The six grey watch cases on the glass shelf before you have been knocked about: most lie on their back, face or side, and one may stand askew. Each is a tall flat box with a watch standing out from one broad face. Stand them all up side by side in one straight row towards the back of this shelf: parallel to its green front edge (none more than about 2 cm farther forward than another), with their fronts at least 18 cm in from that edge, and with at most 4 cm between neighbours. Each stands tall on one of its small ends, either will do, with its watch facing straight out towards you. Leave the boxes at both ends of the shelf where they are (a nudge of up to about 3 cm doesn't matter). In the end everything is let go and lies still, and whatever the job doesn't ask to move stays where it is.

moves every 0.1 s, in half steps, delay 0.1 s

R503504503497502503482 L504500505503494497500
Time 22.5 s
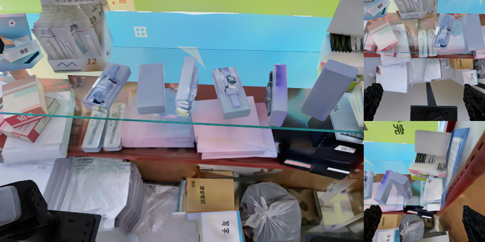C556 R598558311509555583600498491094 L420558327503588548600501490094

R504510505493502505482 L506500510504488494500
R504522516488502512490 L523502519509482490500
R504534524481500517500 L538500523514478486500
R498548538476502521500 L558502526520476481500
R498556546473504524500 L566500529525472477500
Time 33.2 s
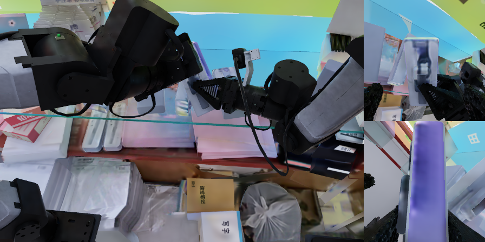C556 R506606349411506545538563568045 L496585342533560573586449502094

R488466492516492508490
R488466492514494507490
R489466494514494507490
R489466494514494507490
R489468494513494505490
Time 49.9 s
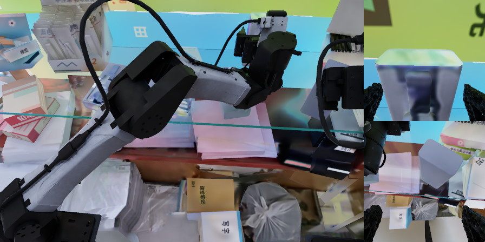C556 R574593329500579561600500499093 L550606396508504600600501492094

L484476441503496497500
L481480421490500498500
L477458414482504492500
L454430426472504485482
L431438438463504489482
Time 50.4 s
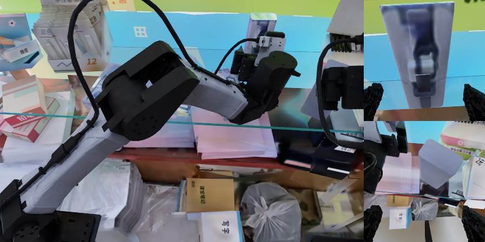C556 R574593329500579561600500499093 L548614385511515598599507488090

L443450461470502491490
L434464467465504495500
L422482467460504497500
L426492472467504503500
L422480474463502500500
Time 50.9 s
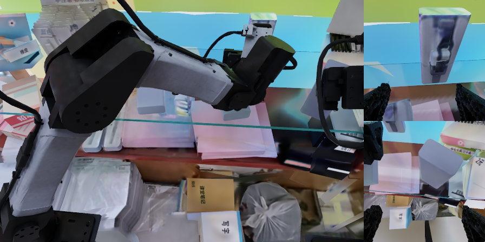C556 R574593329500579561600500499093 L540610377516534593599501483077

L420474468460504497500
L405478459452506498500
L395476457450506499500
L397478454450506499500
L399488449446506501500
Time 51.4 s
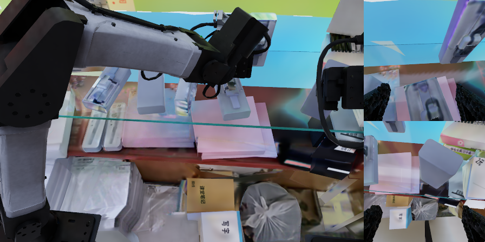C556 R574593329500579561600500499093 L525608373518558580598496481077

L404498447447506502500
L412500450451506503500
L430498456462506503500
L440496464471504503500
L449492471477502503500
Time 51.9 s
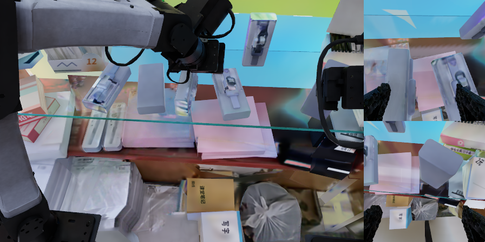C556 R574593329500579561600500499093 L509609368518581556598491482077

L455486480483500501500
L463482489490500502500
L475480497494500502500
L485478500
L490478506501500502500
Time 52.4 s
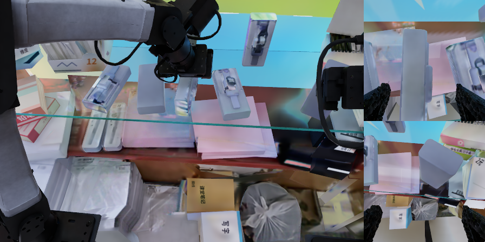C556 R574593329500579561600500499093 L503613365515588545598491484077

L493486509
L496492510502500504500
L495498509
L493500505
L493496503
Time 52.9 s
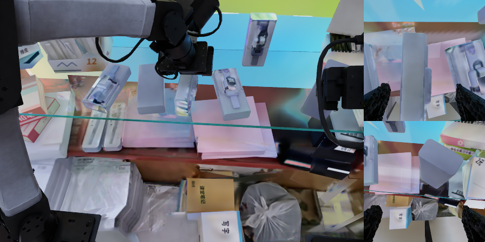C556 R574593329500579561600500499093 L503613366515588545598491484077

L493490503
L493490505
L493490505
L493490505
L495492504
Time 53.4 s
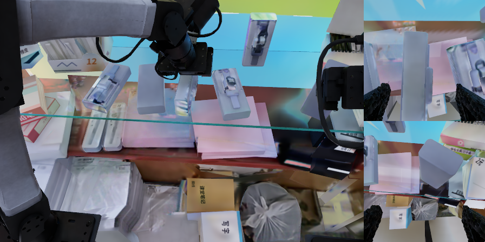C556 R574593329500579561600500499093 L503613366514589544598492484077

L496492502
L498492501
L496492502
L498492501
L498492501
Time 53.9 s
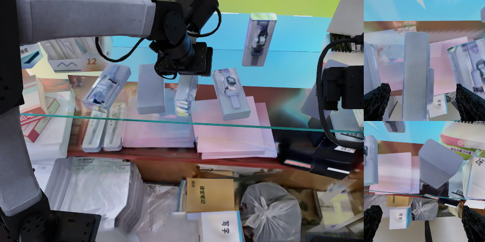C556 R574593329500579561600500499093 L502613366514589544598492484077

L498492501
L498492501
L500492500
L500494500
L500494500
L502494499
L500494500
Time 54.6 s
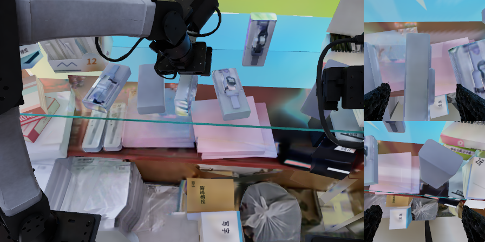C556 R574593329500579561600500499093 L502613366513588545598493484077

hold
hold
hold
hold
L498512496493500503500
L496524495488500507500
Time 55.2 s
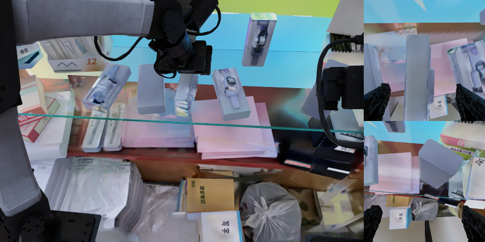C556 R574593329500579561600500499093 L502612367514588545598493484077

L497544503482500509500
L500570511478498514500
R499500503 L500598511475498517500
R497498503503498501500 L499616503471500519500
R492498506505496502500 L498600496474502515500
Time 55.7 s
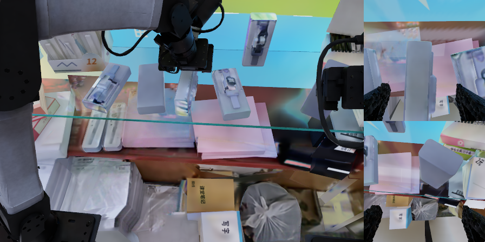C556 R574593329500579561600500499093 L502615370509591541599497486077

R488496507506496504500 L503576497480502510500
R484496509509494505500 L503552497485502506482
R478500509507492506500 L504542494488500503482
R471502508510490509500 L501542491488500503490
R464506508510488509500 L500544489486500504500
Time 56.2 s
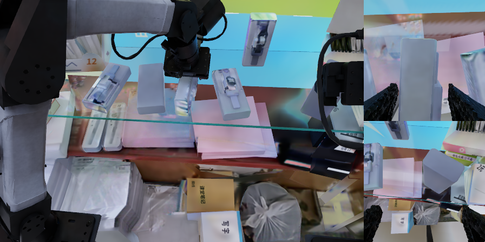C556 R573591331497576565600503501093 L502621371505593537599500486059

R461508510511488511500 L500546489486500504468
R459510511512486512500 L500546489486500504468
R456512514512486514500 L492534480483500507482
R455512516515486515500 L481526469480500510482
R453508517515484515500 L489498479487500505482
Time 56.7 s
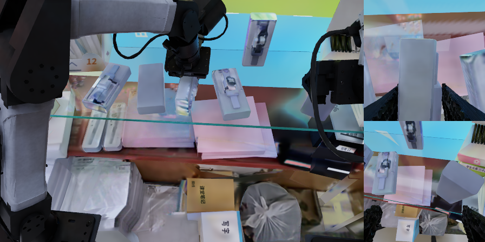C556 R566589333487569571599508510093 L503621371505593536599501486045

R456506518515484515500 L499472487496500500490
R465506515512488512500 L504468494
R466506512511488511500 L517446489511504491490
R466508512511488511500 L529422481522510485490
R468510511510488509500 L531410476527512480490
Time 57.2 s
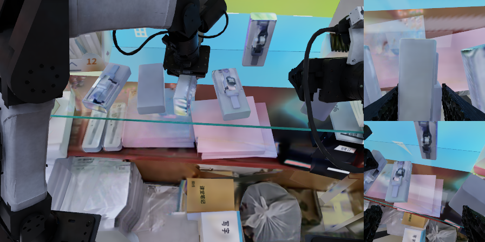C556 R561588336478562575598513517093 L502620369503594533599502485045

R464510513511488511500 L538398476538518476490
R459510515514486512500 L539400484545522473490
R455510516514484514500 L535416490548524474490
R454512519514484514500 L534424499549524473490
R452510520514484514500 L537428506553526472490
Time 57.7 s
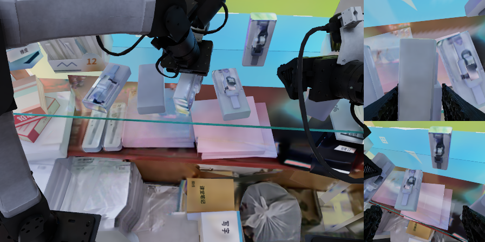C556 R554587339468553579595517527093 L505607362518587546596494473045

R451510518514484514500 L538426508555526471490
R452508515515484515500 L539422510556526468490
R454506515517484515500 L542416513558526467490
R453504513517484515500 L541414511559528465490
R451504512517484515500 L541414509559528465490
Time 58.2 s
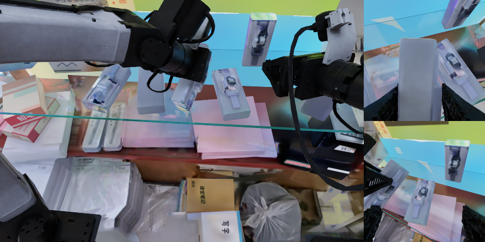C556 R547586343458541581591520537093 L507604361535573559590493457045

R451502507517484515500 L540414507558530463490
R452500505519486514500 L539410505557532461490
R452498500519486514500 L536406504559532460490
R452498498519488514500 L533402501559534460490
R455500495516490513500 L528398504561532460490
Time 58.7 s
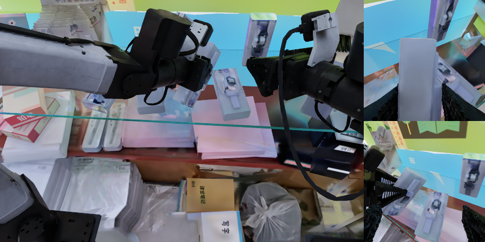C556 R539584344448529581586522547093 L510602360552554567581496441045

R456502492515490511500 L523396503561532460490
R460502488513494510500 L523394497563534459490
R464502487512496508500 L520398492561534460490
R467502488509498507500 L516406487562534461490
R470504491507500506500 L515420483559534465490
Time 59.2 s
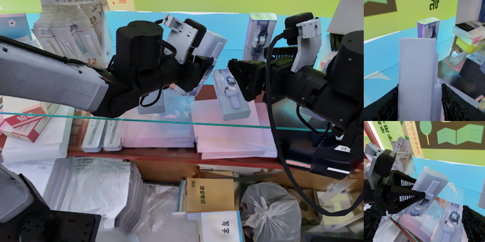C556 R529581342440517578579522557093 L511596361568528567570501428045

R483512496 L512434482547526472490
R487516505 L507438480546526475490
R488516514498504501500 L503438477546526475490
R490518513 L501448480538522478490
R490510517 L500458478535520481490
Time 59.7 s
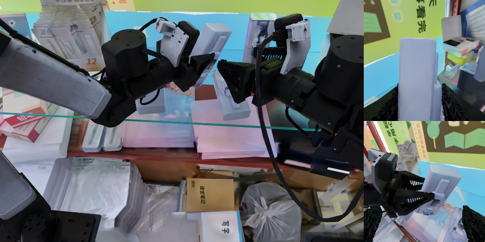C556 R524581341438515577578522559093 L512592361578509561561509421045

R491498519 L499458477534518482490
R489494520 L497460477532516483490
R492494518 L494470481526514485490
R492496518 L493474483524512486490
R495498515 L495472483521510487490
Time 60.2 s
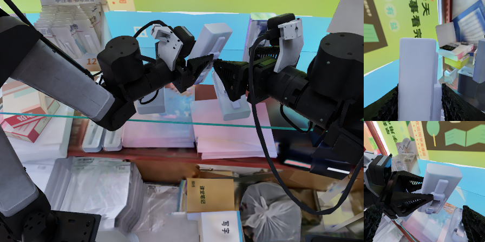C556 R523581343438515577578522559093 L512592361582501557556514418045

R495500515 L495474483520508490490
R496498512 L494472481518508491490
R496498512 L495474483516508491490
R498498512 L495478483513506490490
R499500509 L495480483511506491490
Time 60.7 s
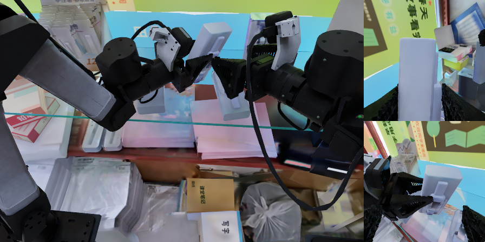C556 R522581344438515577578522559093 L512592361584497555554516418045

R499500509 L497478482511506491490
R499502509 L495478483511504491490
R501500508 L496478486511504491490
R502498506 L498478490510502494490
R502496504 L500480494508502494490
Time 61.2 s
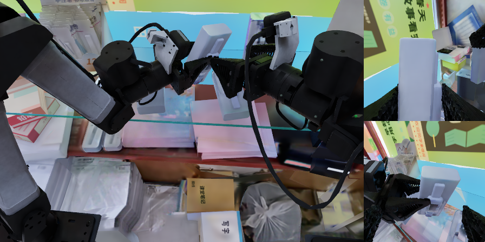C556 R522582345438515577578522558093 L511592360585495553553517417045

L498484496507500495490
L499488498
L500494500
hold
hold
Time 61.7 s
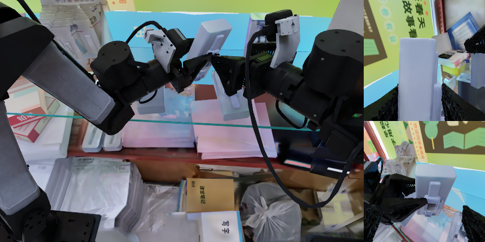C556 R522581345439514578579522558093 L511589359585490552553519417045

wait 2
R496500506501500502500
R493498516502500506500
R491506532503500507500
R491512547502500510500
R493514542501500508500
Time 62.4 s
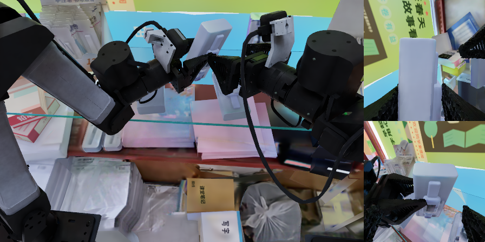C556 R521583348439514578579524557093 L511589359585490552553519417045

R499508533501500508500
R497494514503496507500
R498486505505494507500
R497488499504494505500
R497492497503494503500
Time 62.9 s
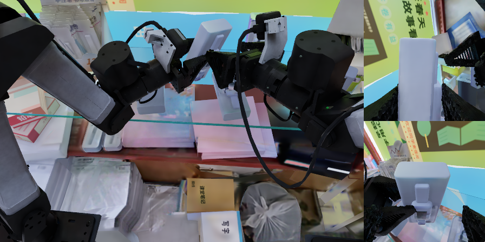C556 R520586354441513580580526555093 L511589359585490552553519417045

R497496497
R497500497
R494500502
R493502509
R483502522
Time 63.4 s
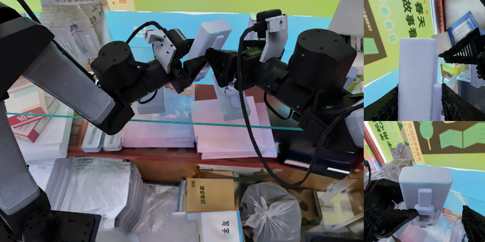C556 R520585354439511579578526557093 L511589359585491552553519417045

R478498531
R478496531
R482496525
R484498519
R485500517
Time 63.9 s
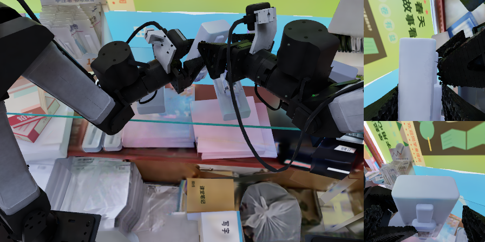C556 R516585359439511578578526557093 L511589359585491552553518417045

R486502514
R488500514
R488500514
R488500514
R490504508497500499485
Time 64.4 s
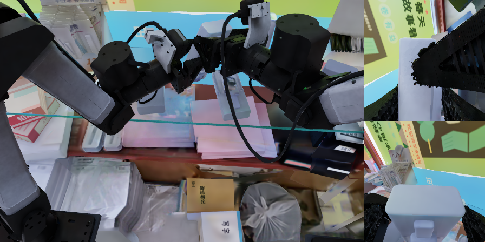C556 R514584363439510578578526557093 L511589359585491552553518417045

R493506503497500499485
R496506500497500499492
R497508499
R497508499
R497508499
R497508499
R500508500
R501506502
R500506500
R500506500497500499468
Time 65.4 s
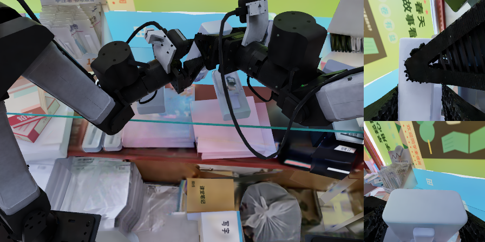C556 R513584364439510578578526557079 L511589359585491552553518417045

R500506500497500499468
R496506495497498499480
R497506497497498499480
R497504497499498498480
R497506497
R497504497
R497504497
R497504497
R497506497
R497504497
R497504497
R497504497
R497504497
R497504497
R498504496
R498504496
R497504497
R498504496 L498500501500500500526
R498504496 L500500500500500500526
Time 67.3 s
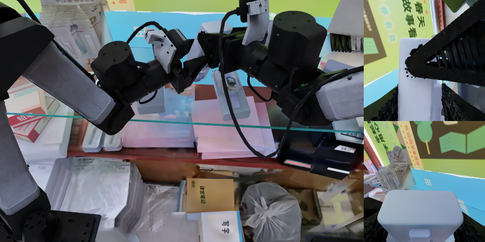C556 R514584364440511579578526556067 L511589359585491552553519417047

L500500500500500500520
R509488507505504502490
R512484508506506504490
R510484509506506504490
R510484509506504504490
R509484507506504504490
R506486504505504502490 L495496493
R503488503 L489494489502502499500
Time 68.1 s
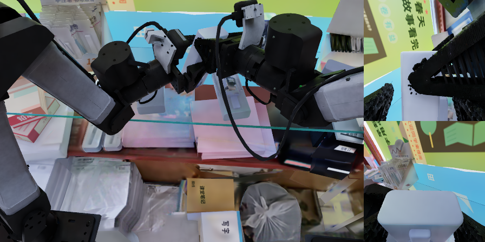C556 R512587363438514577577527558067 L511590359585491552553519417069

R506488498503500503490 L472490475502504499500
R507490491 L458490461502506499500
R520498485500504500490 L437512459491500504525
R534502482497508499490 L432532461482498509525
R536498483497510499490 L441544466477498512513
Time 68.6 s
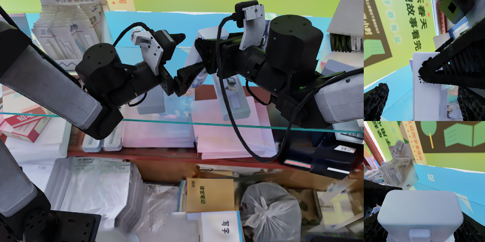C556 R513587362438514577577527558067 L504587356583491554555519419087

R527488493498518496490 L440550475467492516500
R518488501495524493490 L434556482460486519500
R506498508491530489490 L430562488452480520500
R493498514490532487490 L429568495447476520500
R486490523492532486490 L431582500444474521500
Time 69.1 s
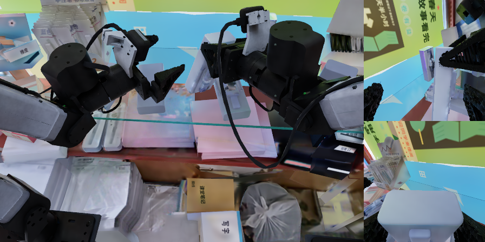C556 R516589361446518582584525549067 L492585353579499562561515422094

R489494531492536486490 L429594501440472523500
R492514534486538482490 L428592499440470523500
R493532531483538479490 L428586499442470522500
R495534530483538479490 L430572499446468520500
R497532529483538479490 L432560502447468520500
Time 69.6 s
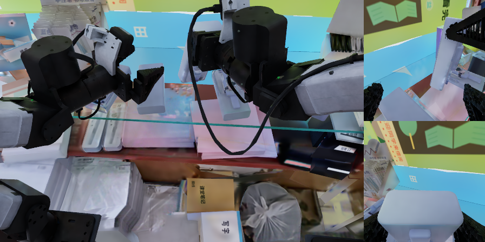C556 R511585366460522589591519536067 L480591354567520571572506431094

R497528529485538480490 L434548502451468518500
R498528527485538480490 L430544499452468515500
R498530527485538480490 L429544495452468515500
R500532526486538478490 L429542490452468515500
R500534526486538478490 L431538490453468517500
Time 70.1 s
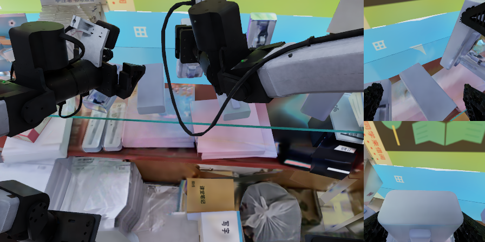C556 R506588373481530594598511516067 L467594356549543576584500446094

R502536525486538478490 L432536487455468516500
R499534529489536479490 L429534484455468516500
R498534531489534479490 L427536480454468515500
R497532536491524484490 L432532483456470514500
R499530533493516488490 L443532482460472512500
